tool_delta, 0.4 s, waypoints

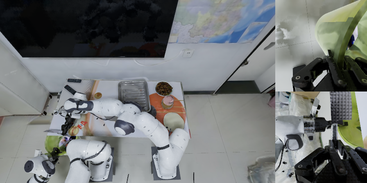R -547 1141 320, -40 56 -73, 12 82 56, 17. L -639 1350 203, 5 93 36, 4 -36 93, 20. Camera 1797, 2 85 53, 100 -2 0

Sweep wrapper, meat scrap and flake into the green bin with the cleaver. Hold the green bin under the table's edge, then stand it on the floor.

R504495490501500500483 L500501501500500500481
